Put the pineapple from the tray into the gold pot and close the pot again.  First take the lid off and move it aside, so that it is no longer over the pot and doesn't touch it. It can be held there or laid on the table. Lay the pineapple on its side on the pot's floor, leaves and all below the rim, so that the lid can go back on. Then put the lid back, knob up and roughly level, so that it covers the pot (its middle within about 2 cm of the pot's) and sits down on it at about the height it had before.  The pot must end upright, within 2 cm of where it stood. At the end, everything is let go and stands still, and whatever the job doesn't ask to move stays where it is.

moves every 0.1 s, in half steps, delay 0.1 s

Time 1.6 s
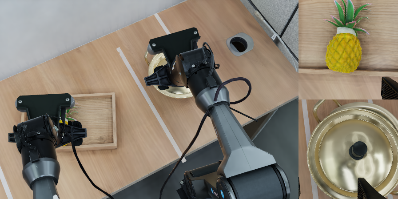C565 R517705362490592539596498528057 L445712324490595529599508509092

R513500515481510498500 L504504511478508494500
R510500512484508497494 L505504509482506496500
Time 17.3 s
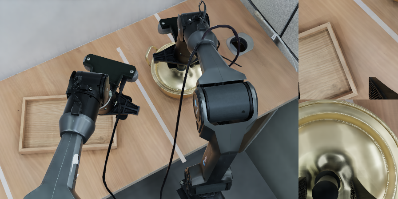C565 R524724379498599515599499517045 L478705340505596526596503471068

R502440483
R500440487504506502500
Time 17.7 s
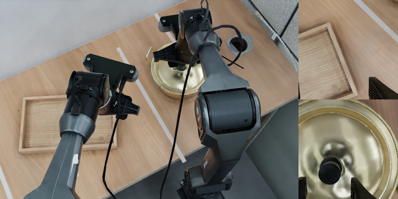C565 R525718377498599514599500516045 L478705340505596526596503471068

R501454494502504501500
R501458494
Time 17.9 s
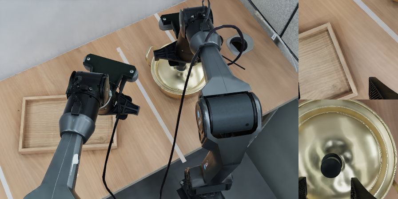C565 R525715376498599515599500515045 L478705340505596526596503471068

R501462494
R501466494
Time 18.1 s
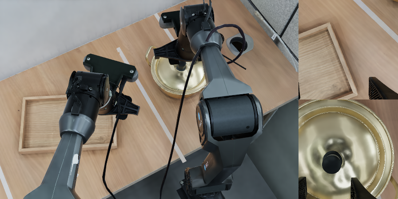C565 R525713376498599514599500515045 L477705340505596526596503471068

R500468496504504502500
R500468496
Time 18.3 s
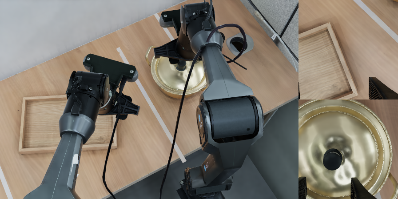C565 R525711375498599514599500514045 L477705340505596526596503471068

R500468496
R499474497
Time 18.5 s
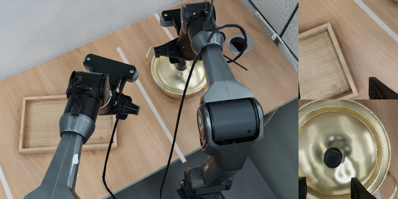C565 R525710375498599515599500514045 L477705340505596526596503471068

R499478497
R498482499
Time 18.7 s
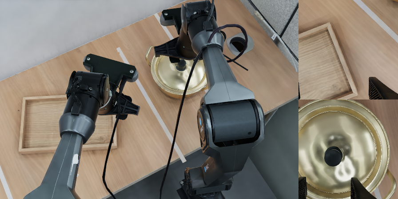C565 R525709375498599515599500514045 L477705340505596526596503471068

R498484499
R498484499
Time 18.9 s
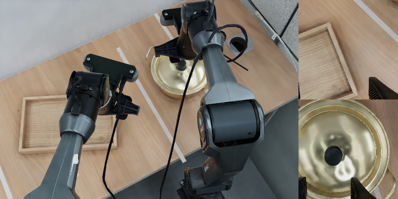C565 R525709375498599515599500514045 L477705340505596526596503471068

R498484499
R499488502
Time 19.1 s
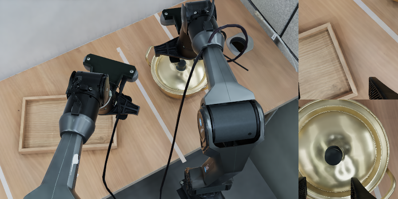C565 R525708375498599515599500513045 L477705340505596526596503471068

R500492500
hold
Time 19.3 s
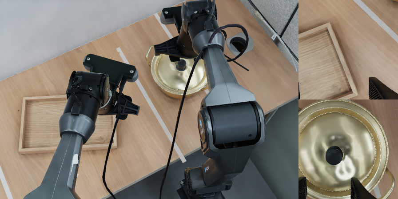C565 R525707375498599516599500513045 L477705340505596526596503471068

hold
hold
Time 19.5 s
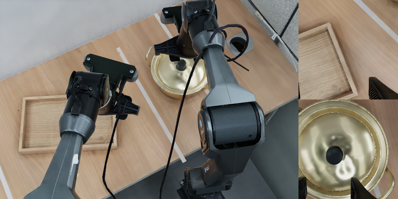C565 R525707375498599516599500513045 L477705340505596526596503471068

hold
hold
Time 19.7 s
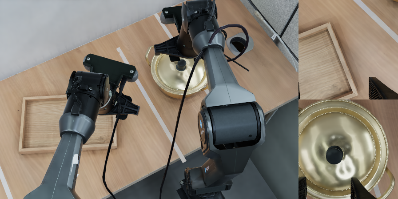C565 R525707375498599516599500513045 L477705340505596526596503471068

hold
hold
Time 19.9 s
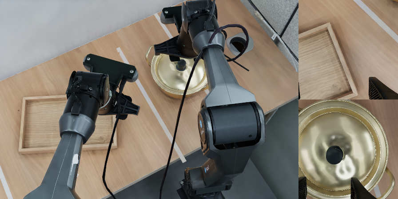C565 R525707375498599516599500513045 L477705340505596526596503471068

hold
hold
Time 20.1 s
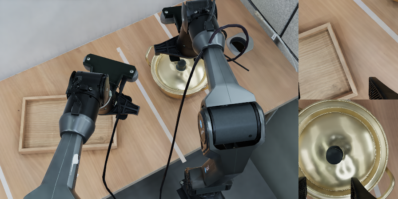C565 R525707375498599516599500513045 L477705340505596526596503471068

hold
hold
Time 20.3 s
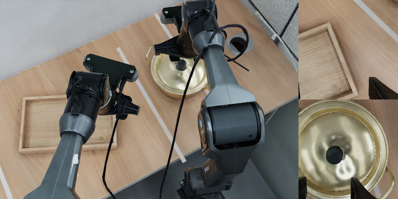C565 R525707375498599516599500513045 L477705340505596526596503471068

hold
hold
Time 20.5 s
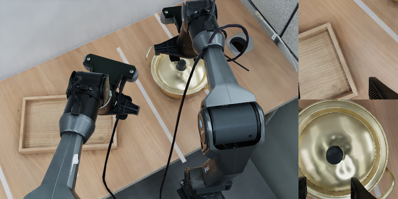C565 R525707375498599516599500513045 L477705340505596526596503471068

hold
hold
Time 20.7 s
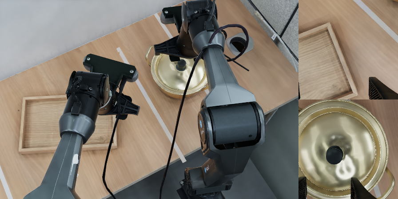C565 R525707375498599516599500513045 L477705340505596526596503471068

done
